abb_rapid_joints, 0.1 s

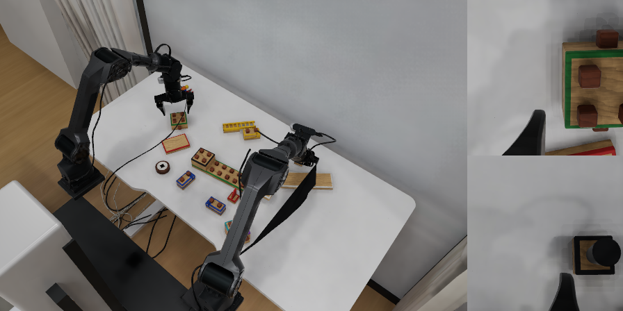R joints 11 140 -101 3 23 -4, 557 -168 65, 49 13 -86, 25 -97 0, 54. L joints 1 126 -86 1 53 -50, 417 314 76, -1 0 -100, 76 -65 -1, 85. Camera -242 -561 1182, 46 40 -79, 66 -75 0
T_ROB_R: MoveAbsJ [10.5,140.0,-100.9,3.0,23.4,-4.0], vmax, fine, tool0;
T_ROB_R: g_MoveTo 53.7;
T_ROB_L: MoveAbsJ [0.7,126.5,-86.2,1.3,52.8,-49.6], vmax, fine, tool0;
T_ROB_L: g_MoveTo 85.1;

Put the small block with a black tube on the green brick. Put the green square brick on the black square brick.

T_ROB_R: MoveAbsJ [10.7,140.0,-101.0,2.8,23.6,-3.7], vmax, fine, tool0;
T_ROB_R: g_MoveTo 53.2;
T_ROB_L: MoveAbsJ [0.7,127.9,-86.9,1.3,51.8,-50.6], vmax, fine, tool0;
T_ROB_L: g_MoveTo 85.2;
